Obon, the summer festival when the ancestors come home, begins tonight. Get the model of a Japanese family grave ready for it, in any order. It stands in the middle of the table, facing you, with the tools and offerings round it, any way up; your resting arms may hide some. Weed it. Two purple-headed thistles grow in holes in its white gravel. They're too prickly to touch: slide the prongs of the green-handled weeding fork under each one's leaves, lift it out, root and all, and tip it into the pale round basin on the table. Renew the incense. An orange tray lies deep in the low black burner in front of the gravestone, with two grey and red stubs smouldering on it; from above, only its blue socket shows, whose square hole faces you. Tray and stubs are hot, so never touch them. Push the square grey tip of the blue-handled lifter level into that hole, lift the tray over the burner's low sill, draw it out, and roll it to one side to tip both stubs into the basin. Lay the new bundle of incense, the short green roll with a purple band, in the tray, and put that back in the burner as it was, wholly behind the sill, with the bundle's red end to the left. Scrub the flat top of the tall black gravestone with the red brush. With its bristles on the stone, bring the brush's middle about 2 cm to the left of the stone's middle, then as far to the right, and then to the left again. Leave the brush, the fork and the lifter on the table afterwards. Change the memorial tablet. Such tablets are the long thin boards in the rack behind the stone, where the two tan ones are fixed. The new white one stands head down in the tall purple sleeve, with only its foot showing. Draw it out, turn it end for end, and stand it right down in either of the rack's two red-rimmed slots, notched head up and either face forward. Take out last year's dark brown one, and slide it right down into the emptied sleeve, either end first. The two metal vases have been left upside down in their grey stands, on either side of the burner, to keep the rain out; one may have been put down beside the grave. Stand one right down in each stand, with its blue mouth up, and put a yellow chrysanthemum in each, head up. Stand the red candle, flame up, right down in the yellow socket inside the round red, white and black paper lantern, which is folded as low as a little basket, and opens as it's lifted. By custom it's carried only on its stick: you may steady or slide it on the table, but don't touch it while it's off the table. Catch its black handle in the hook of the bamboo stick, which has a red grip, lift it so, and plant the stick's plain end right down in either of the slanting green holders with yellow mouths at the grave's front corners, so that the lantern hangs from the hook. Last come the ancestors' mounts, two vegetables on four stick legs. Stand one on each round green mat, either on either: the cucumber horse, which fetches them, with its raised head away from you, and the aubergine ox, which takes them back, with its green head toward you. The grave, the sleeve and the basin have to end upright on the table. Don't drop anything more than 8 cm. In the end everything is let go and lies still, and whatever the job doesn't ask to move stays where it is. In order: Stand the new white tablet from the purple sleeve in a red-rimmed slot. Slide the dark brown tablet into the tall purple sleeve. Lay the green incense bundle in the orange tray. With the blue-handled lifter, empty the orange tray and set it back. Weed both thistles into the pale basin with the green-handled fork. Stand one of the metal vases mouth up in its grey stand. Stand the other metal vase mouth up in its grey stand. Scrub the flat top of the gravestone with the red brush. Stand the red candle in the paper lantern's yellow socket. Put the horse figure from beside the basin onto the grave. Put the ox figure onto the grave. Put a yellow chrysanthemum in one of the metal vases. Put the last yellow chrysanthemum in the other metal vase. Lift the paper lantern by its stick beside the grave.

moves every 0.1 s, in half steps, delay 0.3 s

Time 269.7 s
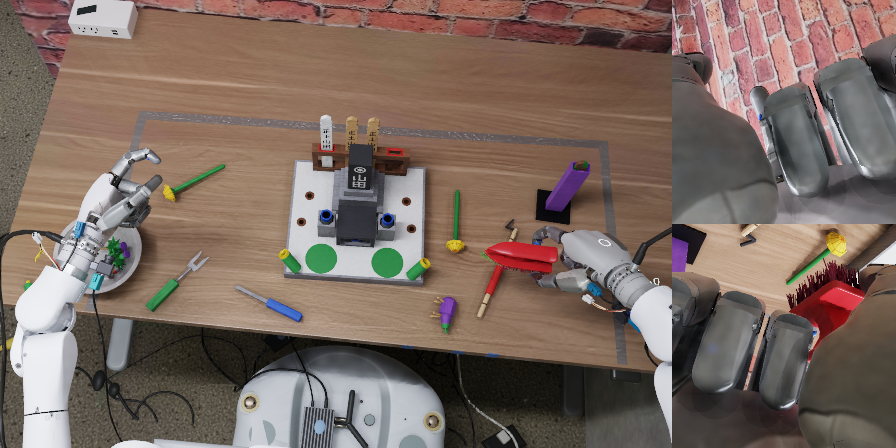C568 R592791349449586508482498402040e612754223 L427758378595483528480536591035e402774239

R554544477502504500490
R535524487
R533526489
R537534486504502498490
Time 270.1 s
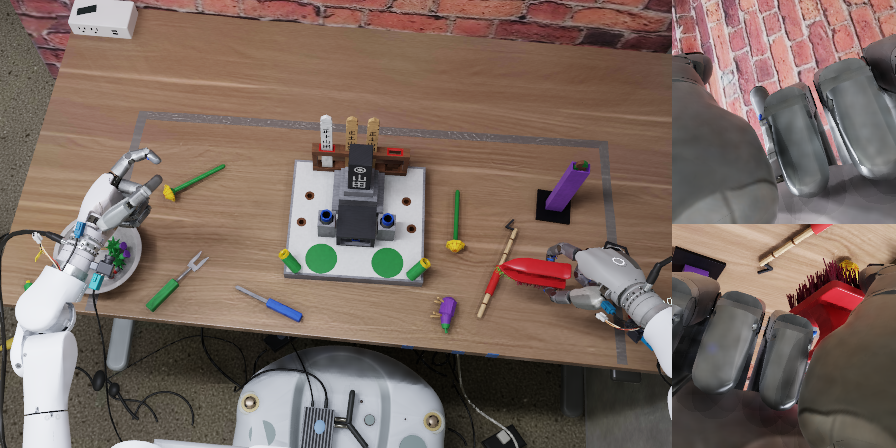C568 R600800344449586508481498402040e610755220 L427758378595483528480536591035e402774239

R546550480
R527528489
R527530491504504500490
R529540491
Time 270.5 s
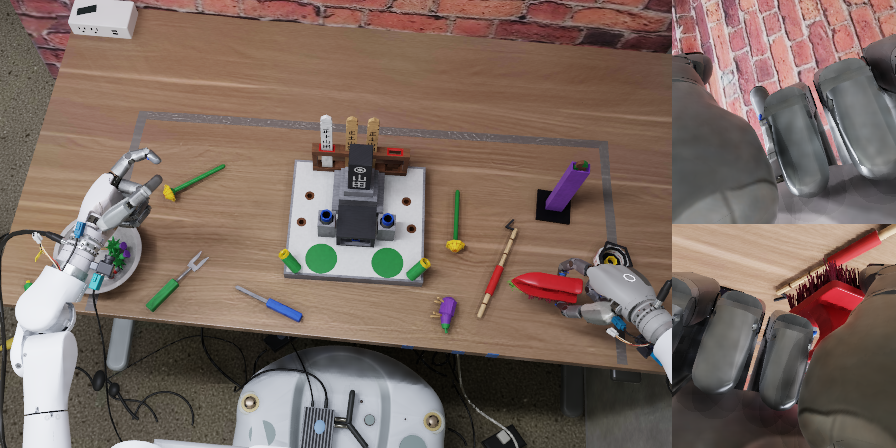C568 R606807340450586509480498402040e609756219 L427758378595483528480536591035e402774239

R537558484
R524530496
R522528500
R522532500504502500490
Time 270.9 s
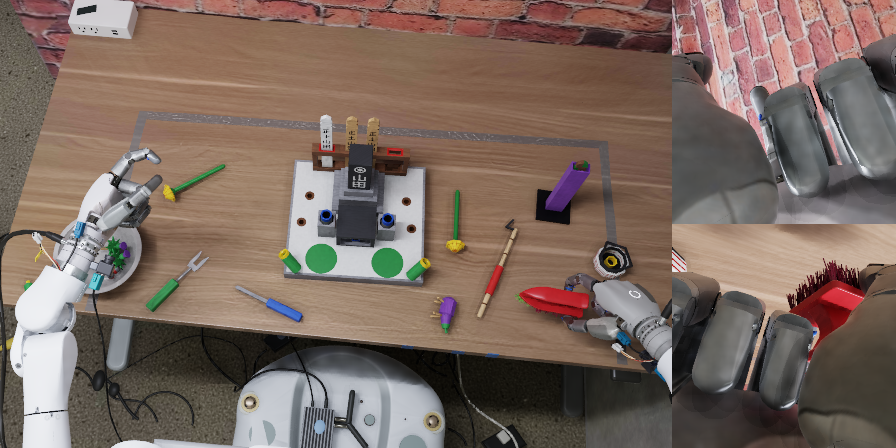C568 R611819336450586510478498402040e608758220 L427758378595483528480536591035e402774239

R524542496
R514518503
R509512507
R507512509
